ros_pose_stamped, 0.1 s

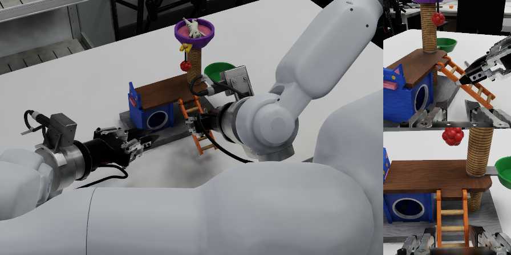R 521 -5 68, 80 -6 -59, -7 -100 1, 39. L 510 104 85, 25 -92 -31, -96 -27 0, 22. Camera -211 454 807, 64 -39 -66, -52 -85 0
right_pose: {position: {x: 0.5212, y: -0.0049, z: 0.0677}, orientation: {x: 0.892, y: -0.031, z: 0.451, w: 0.020}}
right_gripper: {position: 0.0390}
left_pose: {position: {x: 0.5098, y: 0.1043, z: 0.0851}, orientation: {x: 0.644, y: -0.488, z: 0.468, w: 0.357}}
left_gripper: {position: 0.0217}

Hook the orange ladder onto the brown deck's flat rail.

right_pose: {position: {x: 0.5250, y: -0.0050, z: 0.0638}, orientation: {x: 0.892, y: -0.032, z: 0.451, w: 0.021}}
right_gripper: {position: 0.0345}
left_pose: {position: {x: 0.5100, y: 0.1044, z: 0.0851}, orientation: {x: 0.644, y: -0.488, z: 0.468, w: 0.357}}
left_gripper: {position: 0.0218}
